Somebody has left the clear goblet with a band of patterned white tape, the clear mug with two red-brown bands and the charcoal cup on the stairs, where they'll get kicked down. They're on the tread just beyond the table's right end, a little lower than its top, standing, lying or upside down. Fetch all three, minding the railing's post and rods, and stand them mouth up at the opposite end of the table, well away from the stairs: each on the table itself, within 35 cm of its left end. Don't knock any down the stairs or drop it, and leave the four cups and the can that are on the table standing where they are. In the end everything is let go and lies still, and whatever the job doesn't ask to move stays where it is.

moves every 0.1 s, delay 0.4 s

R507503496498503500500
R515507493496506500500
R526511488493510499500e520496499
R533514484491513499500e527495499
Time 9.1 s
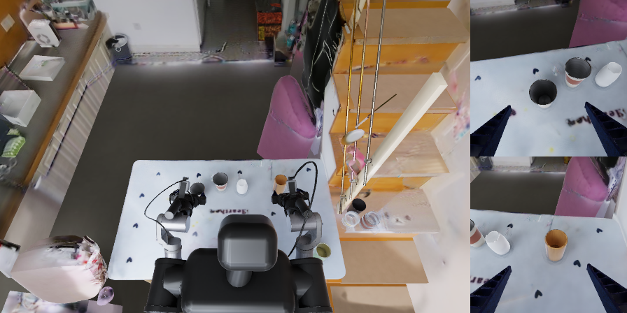C557 R550793402487557581599500515104e562789296 L438796400510558580599500488103e430791292

R541517479489515498500
R546519476488517498500
R551518475490519499500e522494496
R551517474491520499500e525493493
R553517471492520498500
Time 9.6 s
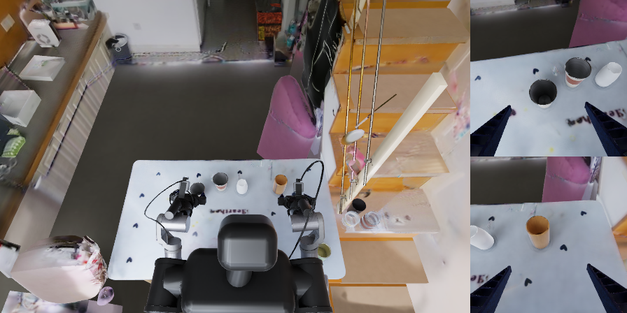C557 R564799395503568574600500496104e568788295 L438796400510558580599500488103e430791292

R552514471494520499500
R552511469497521500500
R553509469500521499500e511495475
R551506468504520499500e510495467
R550503468506519498500
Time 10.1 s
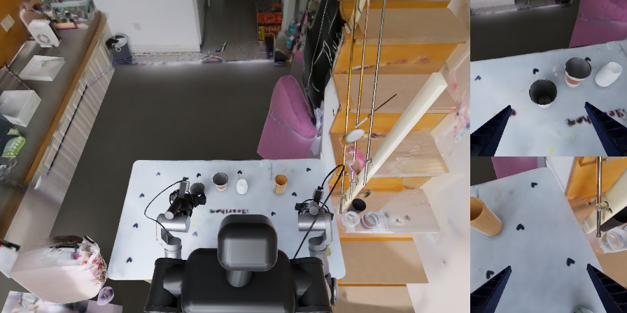C557 R590808382528577557592495462104e575786291 L438796400510558580599500488103e430791292

R543502472506516498500
R537501476505514499500
R527501481503511499500
R520501486502508499500e506494487
R510501493501504500500e508494491
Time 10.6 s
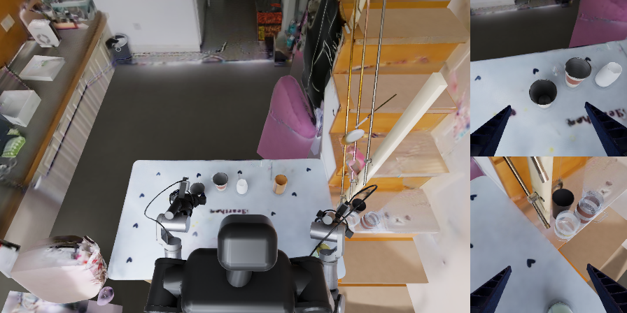C557 R616810367547573549574498433104e577784279 L438796400510558580599500488103e430791292

R504501497
hold
hold
R506507503499499502490
R512513507498497503490
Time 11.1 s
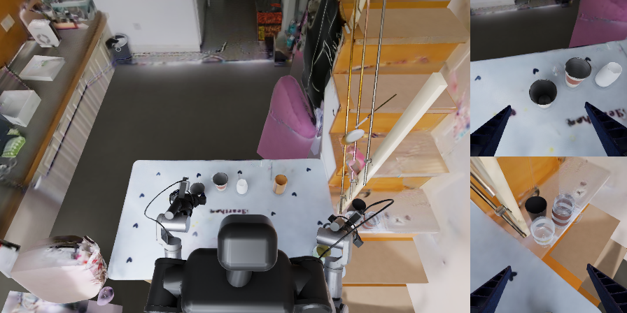C557 R624810362554571546565500424104e579783274 L438796400510558580599500488103e430791292

R522520511496496504477
R528526514494495505481
R533530515493495506470
R534532516493495507478
R532530515494496507473
R529527513494496506483
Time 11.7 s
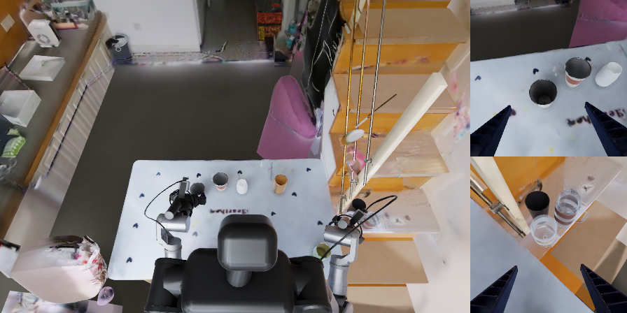C557 R631818366546577545571499429077e584781278 L438796400510558580599500488103e430791292

R521521510495497505483
R515516508497498504490
R507509504498499502495
R503503501
hold
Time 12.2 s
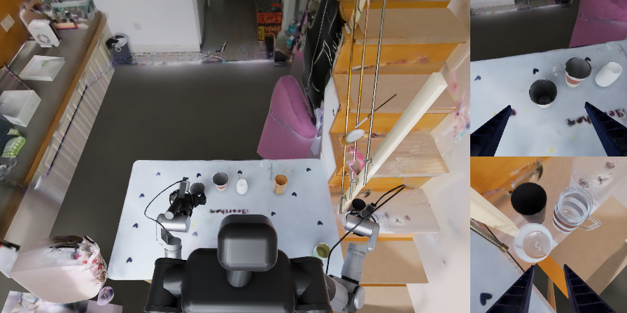C557 R646832374534585540576500436037e594775290 L438796400510558580599500488103e430791292

hold
hold
R503507504
R506515507
R507520509
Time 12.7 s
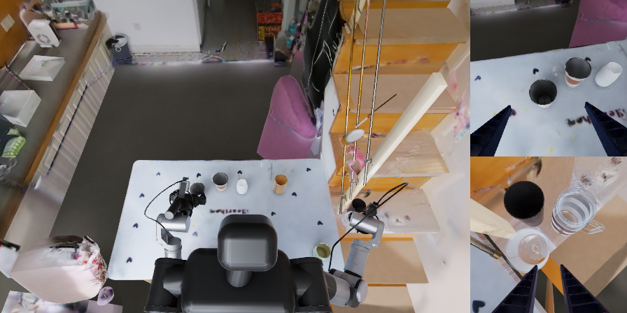C557 R648835375532587539577500436032e596774295 L438796400510558580599500488103e430791292

R508521509
R507518508
R505516506
R503508503500500500467
R501503500500500500467
R500500501500500499482
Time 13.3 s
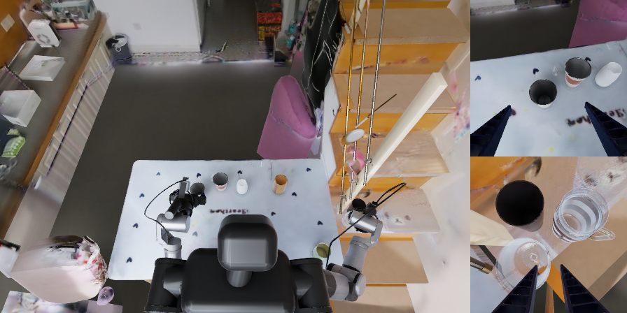C557 R651843379532587539577500436032e595773299 L438796400510558580599500488103e430791292

R500500500
hold
hold
hold
hold
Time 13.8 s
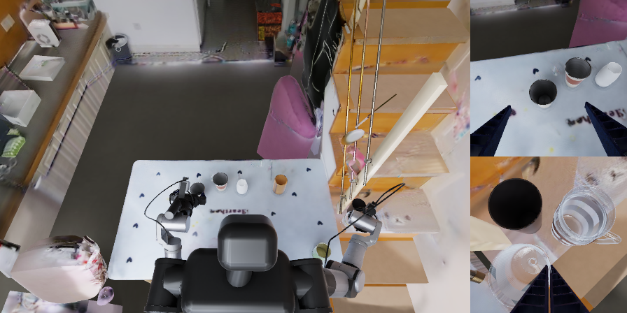C557 R652845380532587538577499436004e595773301 L438796400510558580599500488103e430791292

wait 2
R501496496
R502492493
R505487489
R507484488
R507483486
R506483486
R506484488
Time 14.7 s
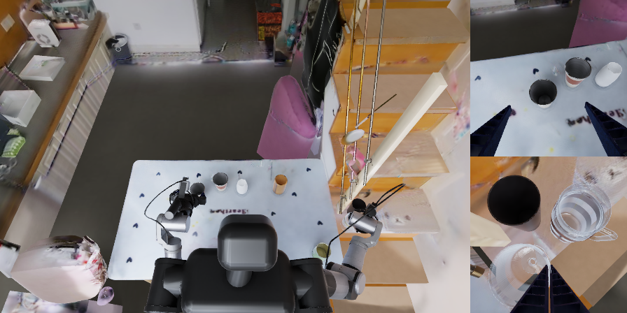C557 R652843377532587538577500436004e596773299 L438796400510558580599500488103e430791292

R506486489
R504491495
R503496498
R502497501
R502497501
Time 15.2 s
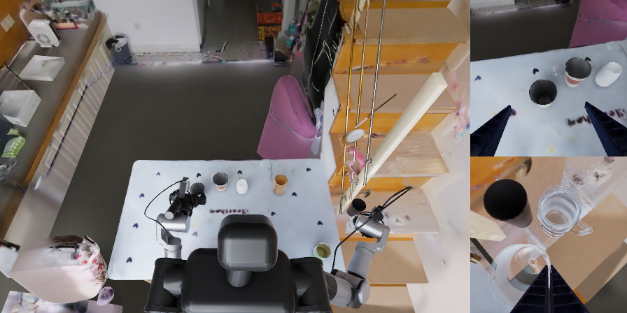C557 R654837370532587538577500436004e597772293 L438796400510558580599500488103e430791292

R502498501
R501498501
R501498501
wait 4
R497492499501499501496 L506502499500503501500
R493483499501498502496 L513504497500506501500
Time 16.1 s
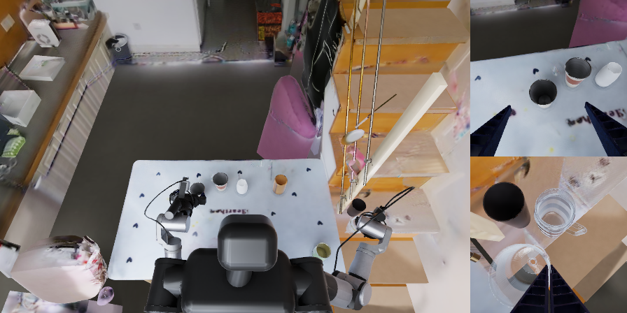C557 R655835370532587538577499436004e598772291 L438796400510558580599500488103e429790292

R487472499502496502496 L521508494501509501500e478496491
R480467500503494502496 L525510493501511502500e471494490
R467468503504491502496 L533514490500515504500
R455471505505488503496 L539514490501517503500
R444482508505486503496 L543516489501519503500e482495498
R443489509504486502496 L544517488501520504500e480494503
R439498511503485503496 L545517488501521505500
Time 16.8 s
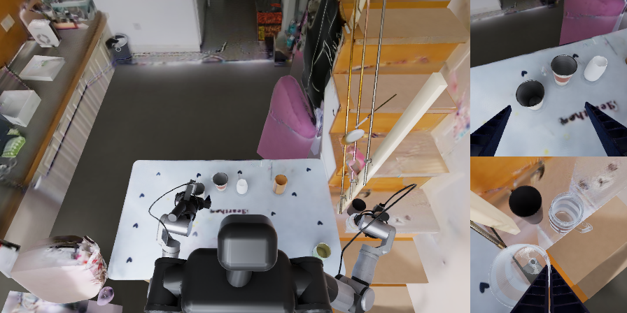C557 R645822370524586544582506444004e598772287 L449799397522557579595504470103e422789289

R439501512503485503496 L546516488501521504500
R438506512503485503496 L546516488501520504500
R439508512504485502496 L545516488501520504500
R439508512504485502496 L546516489501520504500
R439507512503485502496 L545516489501520504500
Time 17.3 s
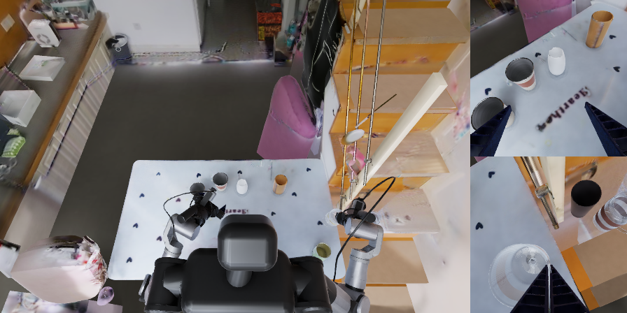C557 R616817375507583555593514467004e593775281 L473807392546558568578511438103e416787291

R439506513503486502496 L543515489501519503500
R437505514504486503496 L538514491501518503500
R437503513504485503496 L532512492501515503500
R438502512504485503496 L527510494501512503500
R438500512504485503496e483509513 L522507495501509502500
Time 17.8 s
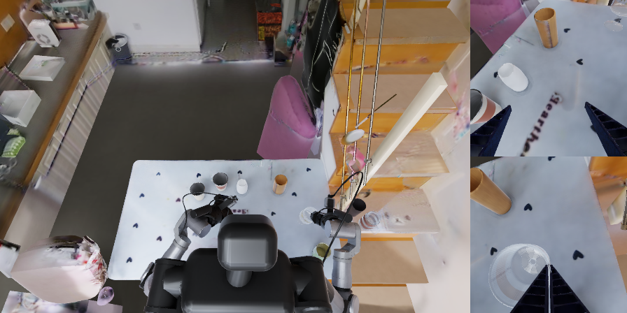C557 R585821381489580559598519493004e586780281 L496814386563560549550517415103e417786300

R437498511504485503496e484508515 L516505496501507501500
R438495511504485503496 L508503498500504500500
R439494511504485503496 L503501499
R448495509503487503496
R455496507502489503496
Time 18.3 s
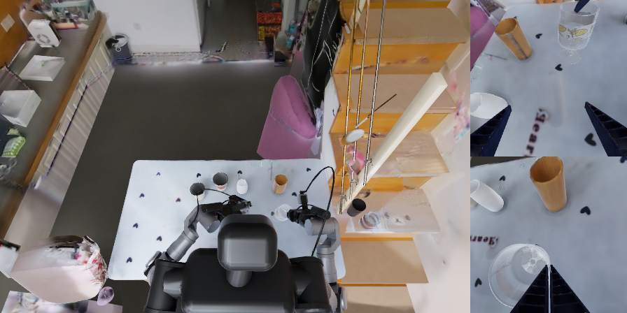C557 R553821386469575559595524520004e579784287 L509819383569562537531521407103e419785308

R467497506502492502496
R474498504502494502496
R487500502e504498504
R494500500e506498502
hold
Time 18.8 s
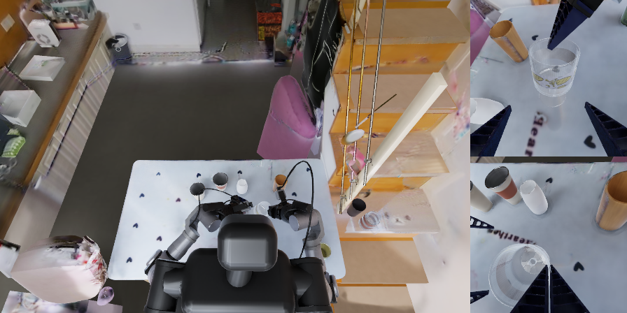C557 R529818390454570554587526541004e574786294 L509819383570562536530520407103e420785309

R498500499
hold
hold
hold
hold
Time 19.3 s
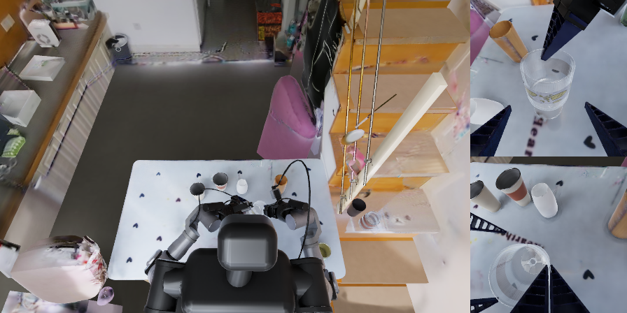C557 R526818391451569554586527543004e575786296 L509819383570562536530520407103e421785309

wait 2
L505504502
L509509504501500500500
L513514506
L515516507501500500500
L515515508
L514516507e507497511
L511513506e503496512
L507511505
L503506503500500501460
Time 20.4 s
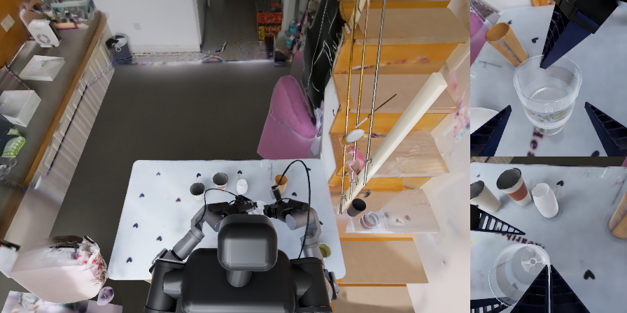C557 R526818391451569554586527543004e575786296 L516825386570561537530522407103e425786311

L501502501500500500460
L499501500500500500460
L499502500500500500460
L499501500500500500460
L499501500500500500460
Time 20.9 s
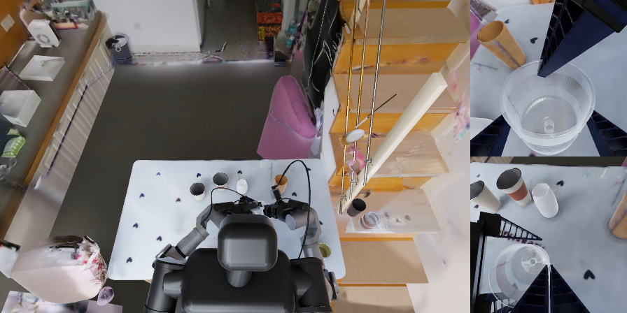C557 R526818391451569554586527543004e575786296 L520828388570561537530522407072e428785314

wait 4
R500500500500500500528
R500500500500500500528
R500501500500500500520
hold
hold
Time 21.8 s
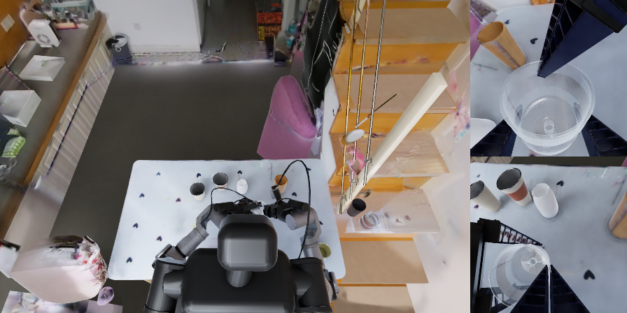C557 R526818391451569554586527543011e575786296 L520828388570561537529522407072e427785314

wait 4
R505494495
R509487490
R519478484500502499500
R525473480
R542482484500507498500 L491500500500497500490e489498499
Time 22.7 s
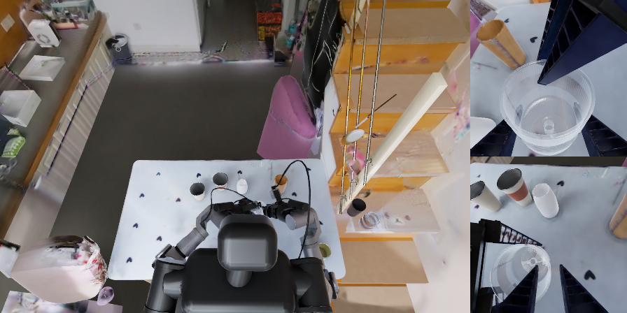C557 R526818390451569553586527544030e576786294 L520829388570561537530522407072e427785314

R557494489499513497500 L481500501500494499490e483499493
R564504490498516496500 L467502501501491499490
R565506492499517496500 L458502500502489497490
R565507493499517496500 L447502501502485497490
R565508493498517496500 L440502501501483497490
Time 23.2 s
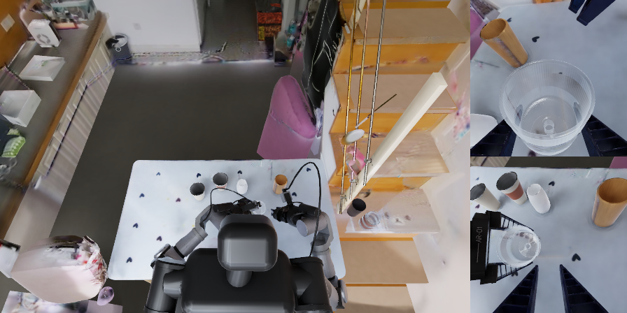C557 R543810382458571557590526534030e582783287 L516828388569561540533522408072e424785311

R566508493498517496500 L438501501502482496490
R566508493498517496500 L436502502502482496490
R567508493498518496500 L435502502502482496490
R566507493499518496500 L434502504502482497490
R565507493499517496500 L435503504502482497490
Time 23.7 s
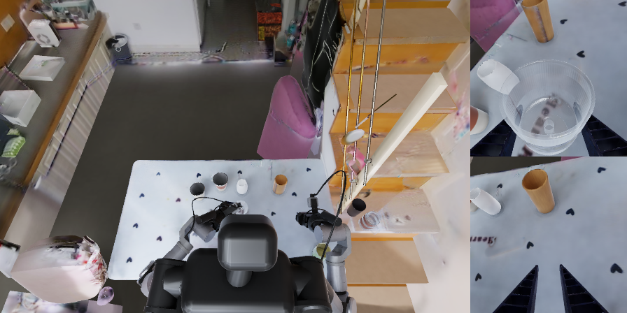C557 R575814379481574564598520506030e585780277 L490829389559555559558523421072e413785294

R565508492498517496500 L435502505502482496490
R566507492498517496500 L435503506502482496490
R565506493499517496500 L434504507501482497490
R565507493499517496500 L435504508501481497490
R564507493498517497500 L435503509502481496490
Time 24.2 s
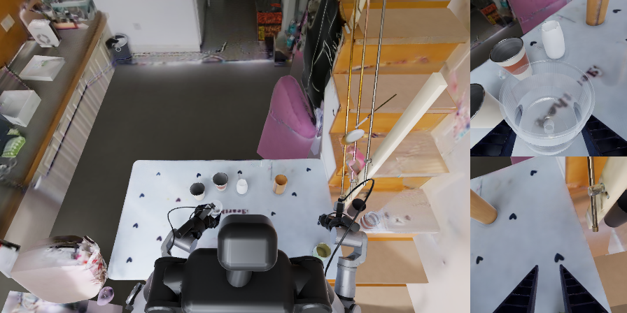C557 R609818376506577564596513475030e588778274 L458829391541548577581520445072e408783276

R564506493498517497500 L435504510502482496490
R564506494499517496500e508498522 L435504511501482497490
R562508494499516496500e508497524 L436503513501482497490
R560509495499516497500 L437502515502482497490
R549515502499512498500 L437502517502483497490
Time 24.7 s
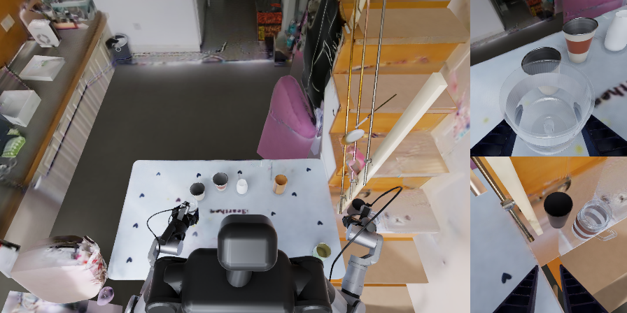C557 R642822372530578556585505448030e592776280 L425830395517543589595515474072e410782270

R537522509500507499500 L438502518502483496490
R522522511 L437501520503482496490
R513518509 L438502520502482497490
R505509506 L439503519502483497490
R501502502 L440502519502483496490
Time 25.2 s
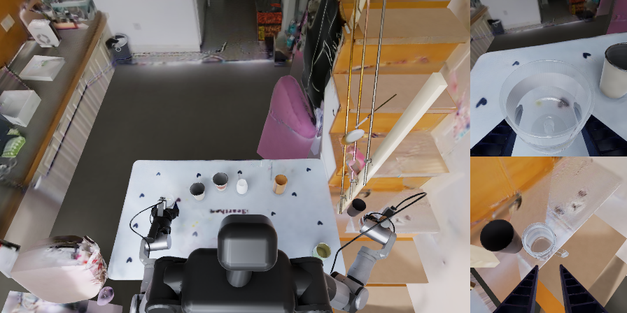C557 R669829373546576546571500430030e596774291 L393831402491540591599509505072e412784277

R501499501 L448503516502485496490
R501498501 L456501514502487497490
R501498501 L467503509501491498490
R501498501 L475501507501493498490
L487501503500496499490
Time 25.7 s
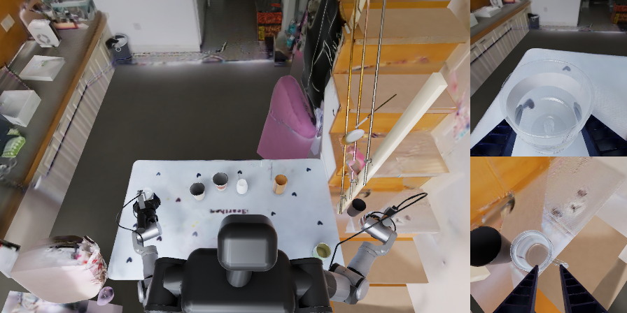C557 R672834375546576546571500429030e597772297 L363831412467537587594502534072e414786292

L495499501
hold
hold
hold
hold
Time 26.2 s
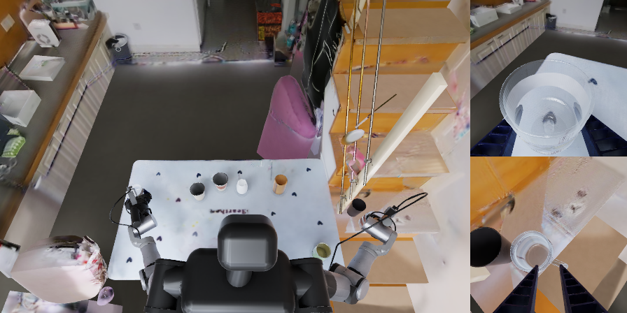C557 R672834375546576546571500429030e597772298 L353832415459537583590500544072e414785302

R504506504 L499507499
R509513507 L499512500
R510519508 L500516500
R510520509 L500515501
R508518508 L500514500
R507515506 L501511500500501500490
R503510502499500501469 L501506500501501500514
R500504500500500501469 L500502500500500500512
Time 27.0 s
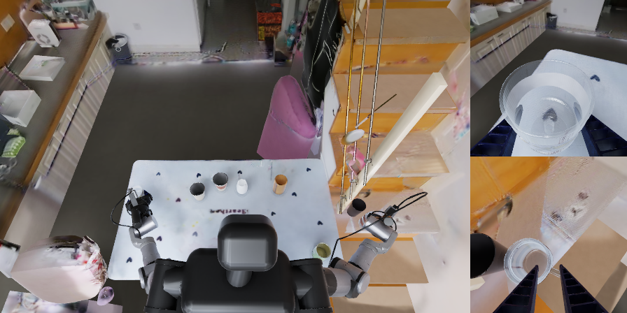C557 R677839379546576546571500429030e598769304 L353837414459537583590500544072e413784303

R499501500500500500483 L500501500500500500510
R500501499500500500495
R500501499500500500495
R500501499500501500495
L500501499499500500521
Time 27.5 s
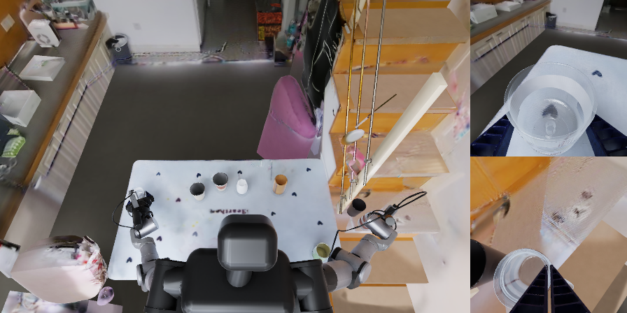C557 R678843381546576546571500429005e600765310 L353840414459537584590499544082e411783304

L500501499499500500521
L500499500500500500512
hold
hold
hold
